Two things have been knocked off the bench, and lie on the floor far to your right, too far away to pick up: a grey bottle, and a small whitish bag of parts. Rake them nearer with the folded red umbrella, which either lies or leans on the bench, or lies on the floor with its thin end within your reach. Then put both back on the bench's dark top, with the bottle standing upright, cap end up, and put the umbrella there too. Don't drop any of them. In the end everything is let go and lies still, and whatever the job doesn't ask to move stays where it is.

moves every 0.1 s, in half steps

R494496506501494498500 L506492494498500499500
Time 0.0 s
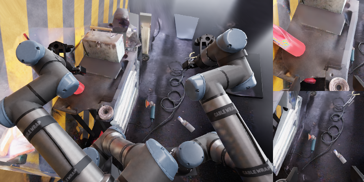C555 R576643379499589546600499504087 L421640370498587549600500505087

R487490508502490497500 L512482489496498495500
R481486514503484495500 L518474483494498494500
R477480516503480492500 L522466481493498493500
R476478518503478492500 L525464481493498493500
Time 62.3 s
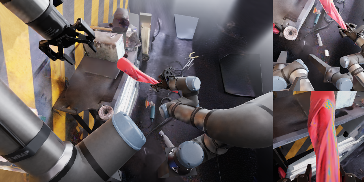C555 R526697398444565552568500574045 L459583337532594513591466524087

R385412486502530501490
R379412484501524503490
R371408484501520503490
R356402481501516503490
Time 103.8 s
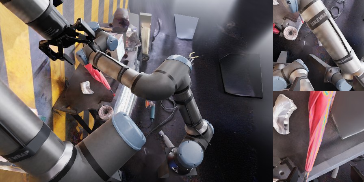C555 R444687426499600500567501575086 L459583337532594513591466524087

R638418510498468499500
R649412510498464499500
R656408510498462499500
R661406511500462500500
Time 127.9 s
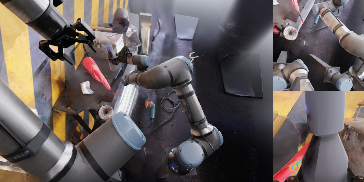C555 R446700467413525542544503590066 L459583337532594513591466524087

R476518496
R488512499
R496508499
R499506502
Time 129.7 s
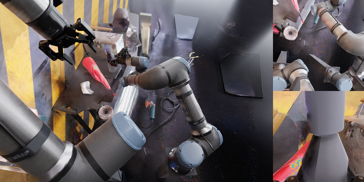C555 R444703467413525541544503590066 L459583337532594513591466524087

R498510499
R498510499
R498508499
R498508499
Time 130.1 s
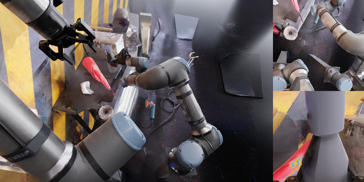C555 R444704467413525541544503590066 L459583337532594513591466524087

R498508499
R498508499
R498510499
R498510499
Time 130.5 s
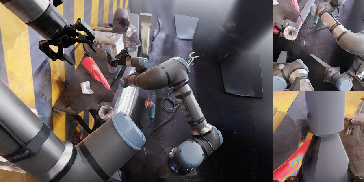C555 R444705467413525541544503590066 L459583337532594513591466524087

R498510499
R497510501
R497508501
R497508501
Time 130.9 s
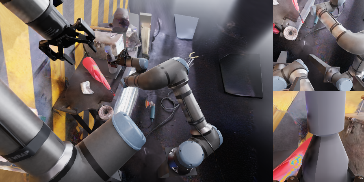C555 R444706467413525541544503590066 L459583337532594513591466524087

R498508499
R498508499
R498508499
R498510499
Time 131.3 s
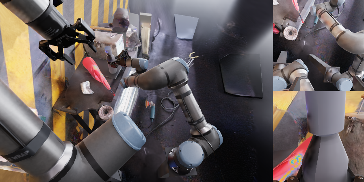C555 R444707467413525541544503590066 L459583337532594513591466524087

R498510499
R498510499
R497508501
R497508501
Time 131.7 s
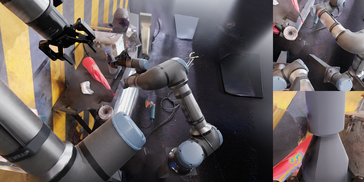C555 R444708467413525541544503590066 L459583337532594513591466524087

R497508501
R498508499
R498510499
R500500500
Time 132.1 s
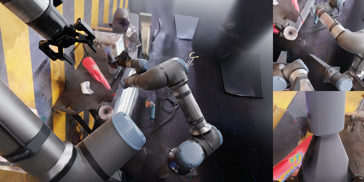C555 R444708467413525541544503590066 L459583337532594513591466524087

hold
hold
hold
R500500500500500500521
R500500500500500500521
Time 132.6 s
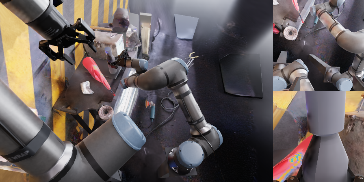C555 R444708467413525541544503590066 L459583337532594513591466524087

R500500500500500500521
R500500500500500500521
R500500500500500500521
R498500499500500500507
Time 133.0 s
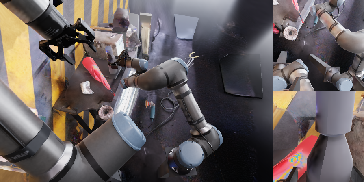C555 R445708467413525541544503590087 L459583337532594513591466524087

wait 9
R527482489
R550464478
R574446468
R591434460
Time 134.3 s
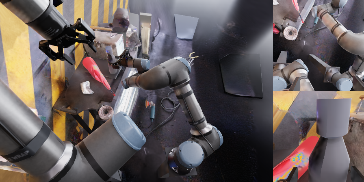C555 R449705465413525541544503590087 L459583337532594513591466524087

R599430456
R603428453
R604426452
R604426452
